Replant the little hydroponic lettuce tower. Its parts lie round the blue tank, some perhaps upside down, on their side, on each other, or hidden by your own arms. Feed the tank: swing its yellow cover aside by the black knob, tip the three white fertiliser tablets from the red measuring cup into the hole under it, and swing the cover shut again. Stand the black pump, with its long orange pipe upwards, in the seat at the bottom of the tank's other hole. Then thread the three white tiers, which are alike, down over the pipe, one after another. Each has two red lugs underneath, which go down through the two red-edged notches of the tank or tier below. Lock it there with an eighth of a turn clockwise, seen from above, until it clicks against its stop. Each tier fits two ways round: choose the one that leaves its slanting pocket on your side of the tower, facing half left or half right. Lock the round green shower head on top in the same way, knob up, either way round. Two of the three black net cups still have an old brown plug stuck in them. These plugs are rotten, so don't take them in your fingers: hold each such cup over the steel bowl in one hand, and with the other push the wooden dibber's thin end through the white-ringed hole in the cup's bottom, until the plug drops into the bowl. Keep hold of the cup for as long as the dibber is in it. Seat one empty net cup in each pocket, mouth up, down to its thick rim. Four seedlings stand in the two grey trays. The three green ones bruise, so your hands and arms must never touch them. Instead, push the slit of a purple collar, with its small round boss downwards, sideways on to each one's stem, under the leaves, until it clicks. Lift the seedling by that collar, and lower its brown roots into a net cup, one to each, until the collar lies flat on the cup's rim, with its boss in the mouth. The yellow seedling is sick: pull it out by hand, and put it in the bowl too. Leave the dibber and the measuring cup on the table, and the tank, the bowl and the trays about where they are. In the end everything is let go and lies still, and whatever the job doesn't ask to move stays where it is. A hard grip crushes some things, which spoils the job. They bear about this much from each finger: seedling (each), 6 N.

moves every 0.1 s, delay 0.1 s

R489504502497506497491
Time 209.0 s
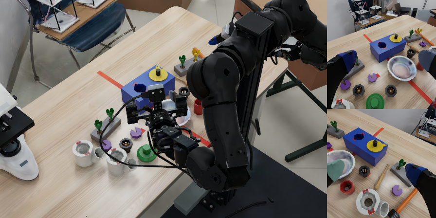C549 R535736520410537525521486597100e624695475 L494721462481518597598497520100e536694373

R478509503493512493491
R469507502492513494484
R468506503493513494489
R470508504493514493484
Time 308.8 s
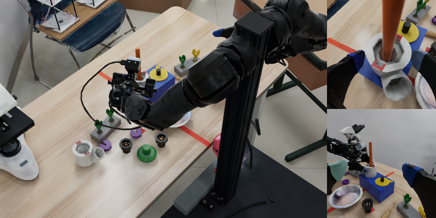C549 R538724524403474501501499600090e619694497 L483753511523544587597499475075e494704427

hold
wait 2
L498494492
L496488485
L495482478
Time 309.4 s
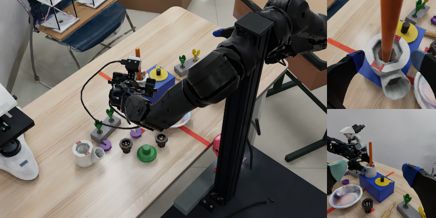C549 R538724524403474501501499600090e619694497 L483752510523545586597499474075e493704425

L495478476
L499485486e492492479
L501494496e494494492
L504500500
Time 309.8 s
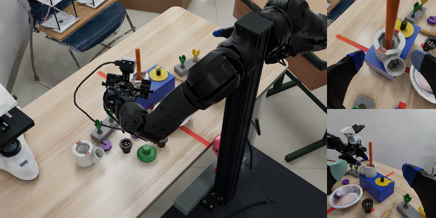C549 R538724524403474501501499600090e619694497 L480746503522545586597499475075e491702415

L501497501
L501498501
hold
hold
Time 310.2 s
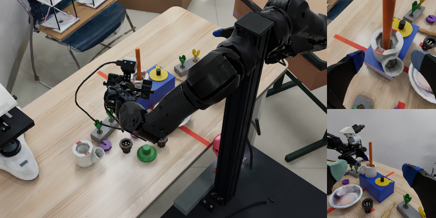C549 R538724524403474501501499600090e619693498 L481746503523545586597499475075e491702414

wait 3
R504508498501496495500 L499493486505497499500
R507517497502493490500 L498486473511495499500
R508518499502494490500 L497491468510495499500
R508518499503494490493 L499490469510496500505
R509520499503493488493 L500487468512495499505
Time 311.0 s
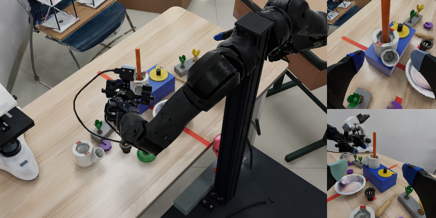C549 R541730522401485493493497600089e619692500 L480741494519532593598501480076e492700404

R508517501503494489500 L499490469509495499500e502488472
R508517501503495490500 L499491469509495499500e502487475
R509519500503494489500 L501488468511496499500
R508518500502494489500e496493511 L502493469509496499500
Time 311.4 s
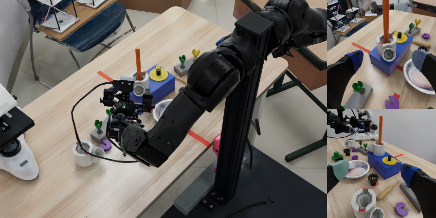C549 R544737522401500484484495599084e618690503 L479735483512515598599503488079e493697394

R508517501502494489500e496493512 L500492469509496499510
R509519499503493488500 L499487467511495499510
R509518500503494490500 L499491469509495499506
R509517500503494490500 L499491470509495499500
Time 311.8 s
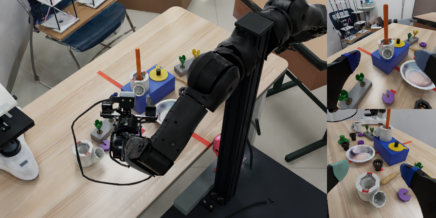C549 R548745521404515475474495596084e617688506 L479730470506500600600502494088e496693386

R509518500503494489500 L497489467511494499500
R508516501503495489500 L496492468509495499500
R508517501503494490500 L496493469508495499500
R508517500503494490500e493497509 L497491470509495500500
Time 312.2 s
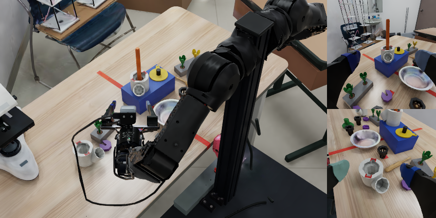C549 R552752520410530468465495594084e615688508 L479725459499484599600500501089e498690382

R506515500502495491500e493496509 L497493472508495500500
R505511499502496493500 L498496481505496499500
R499510499501498496500 L498500491
R496511497 L499501496
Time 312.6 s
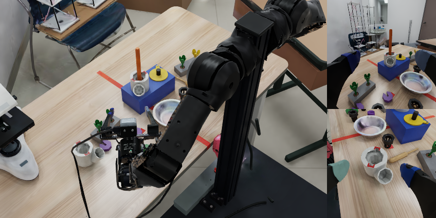C549 R554757520416540463459497591084e613688510 L479722451494473596600499506089e500689380

R493511496500499499500 L498501498
R494510495 L498501498e506503498
R495507497 L499501499e507504497
R496507497500500499500e495500504 L500503499
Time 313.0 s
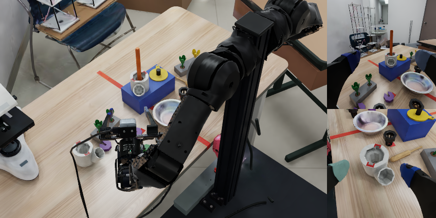C549 R552761519417542463458497591084e611690510 L478721450493473596600500507089e500689380

R496507497500499498500e494499505 L501503499
R497507496
R497505499
R498504499
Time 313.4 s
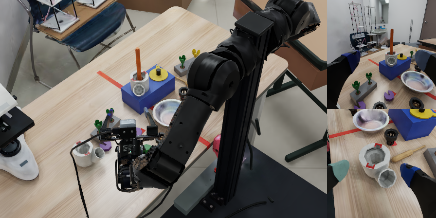C549 R551763518418543462457498590084e610691511 L478722450493474596600500507089e501690380

R499502499
hold
hold
R493507496
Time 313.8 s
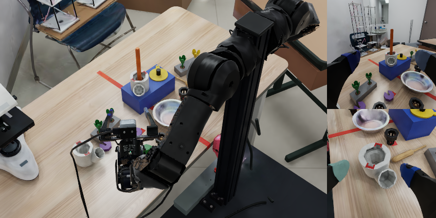C549 R551764518418543462457498590084e609691511 L478722450493474596600500507089e501690379

R488512494501499500500
R487512492
R490510495
R492508497
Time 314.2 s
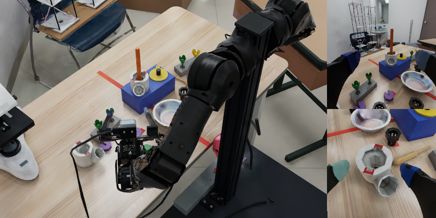C549 R547767516418543461456498590084e607694510 L478722450493474596600500507089e501690379

R493507497
R494506497
R496505497
R495505498e494500504
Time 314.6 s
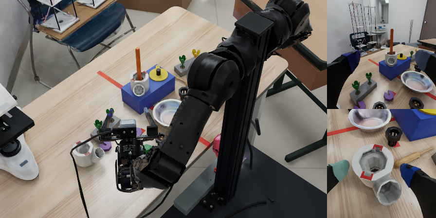C549 R545770514418543461456498590084e604697509 L478722450493474596600500507089e501690379

R495506498e493500504
R496505497
R498503498501500499460
R498501500501500500460
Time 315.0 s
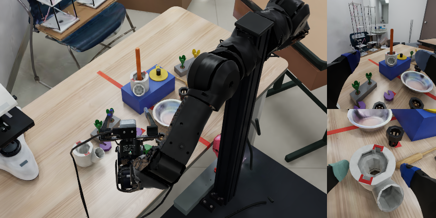C549 R543772514419544461456498590077e602697510 L478722450493474596600500507089e501690379

R499499499500500501460
R500500499500500500460
R499499499500500500460
R499499499500500501460
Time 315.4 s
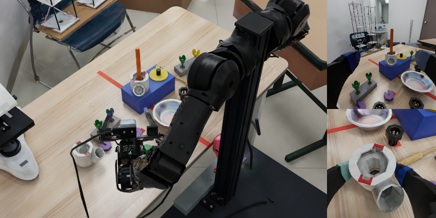C549 R543772514419545462456497590064e602697510 L478722450493474596600500507089e501690379

hold
hold
hold
hold
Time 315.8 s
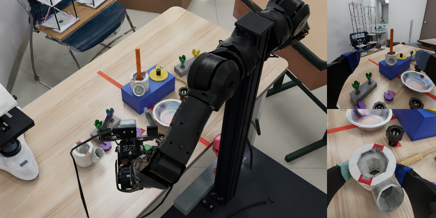C549 R543772513419544462456497590064e603696510 L478722450493474596600500507089e501690379

R500488500
R501477500
R494462500
R487455498500500500490
R474449496500501501490
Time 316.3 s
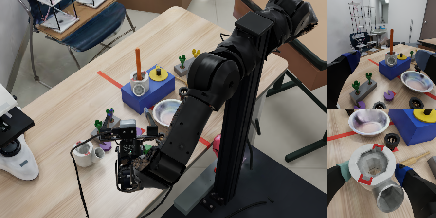C549 R542763514419546463457497590064e609690512 L478722450493474596600500507089e501690379

R466449495500501501490
R462451493500501502490
R462453494500501502490
R458453496501502502490
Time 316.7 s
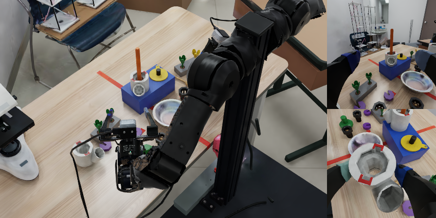C549 R530745513418546466461498592064e612681515 L478722450493474596600500507089e501690379

R456454496501503502490
R454455496501503502490
R454456496501502502490
R453455496501502503490e474511510
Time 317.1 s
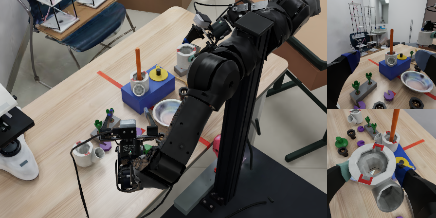C549 R514730513417548471466499594064e609681517 L478722450493474596600500507089e501690379

R453456497501503503490e469511511
R453460496501503502490
R453463495501503501490
R458471497501503501490
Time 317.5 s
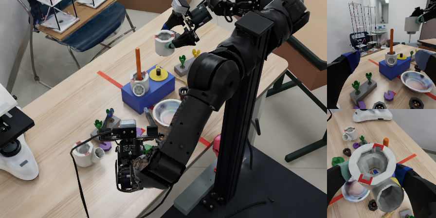C549 R496715512415547475471498596064e597686521 L478722450493474596600500507089e501690379

R467479500501503501490
R476487500
R481490500501501500490
R483491500
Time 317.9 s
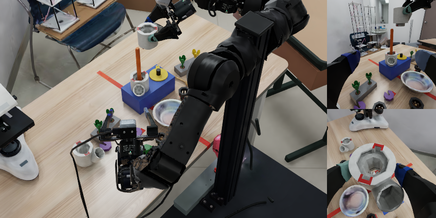C549 R485708511414547478474498597064e585689522 L478722450493474596600500507089e501690379

R489493501
R491498501501501501490
R492502501
R492502499
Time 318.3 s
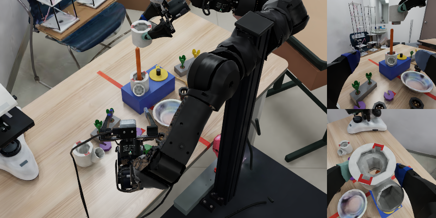C549 R480707511414547480475497597064e580689522 L478722450493474596600500507089e501690379

R492502500500501500490
R492501500
R492501500
R495500500
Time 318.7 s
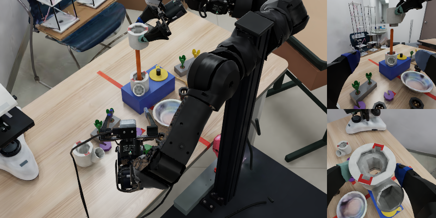C549 R478709511414547480476498597064e578690522 L478722450493474596600500507089e501690379

R497499501
R498498500
R498498500
R498497500
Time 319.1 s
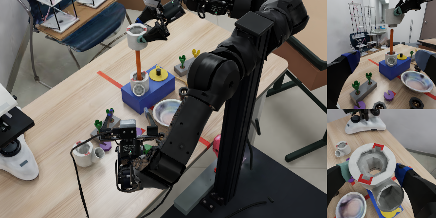C549 R477710511414547481477498597064e577690522 L478722450493474596600500507089e501690379

R499497500
R499498500
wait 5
R501506499499500501490
R501513499498499501490
R502524499
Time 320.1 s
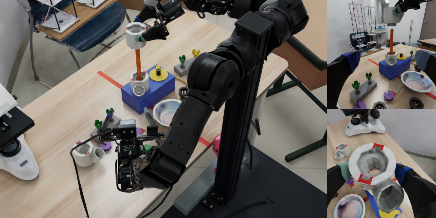C549 R476709511413545480476497597064e577690521 L478722450493474596600500507089e501690379

R502529501
R502534498
R502539498
R503532498
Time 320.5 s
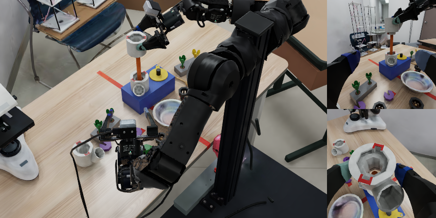C549 R476719511413544480476497597064e578693520 L478722450493474596600500507089e501690379

R503529498
R501524498
R502524497
R503522499
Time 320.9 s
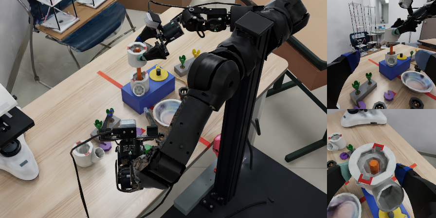C549 R477729511413545479476497597064e578696517 L478722450493474596600500507089e501690379

R502514499
R501511499
R501511498
R501511498
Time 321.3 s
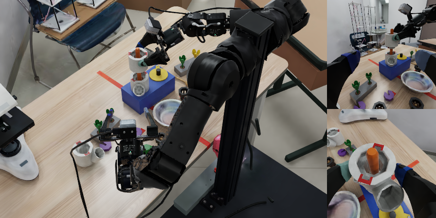C549 R477734511413545480476497597064e577697516 L478722450493474596600500507089e501690379

R502511498
R502511498
R502511498
R502509498
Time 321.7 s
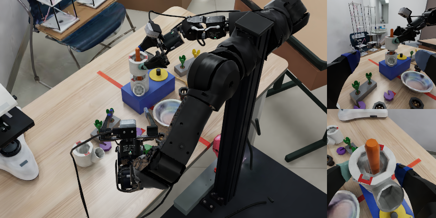C549 R477738511413545479476498597064e577698516 L478722450493474596600500507089e501690379

R502506499
R501504499
R501502498
R501502498
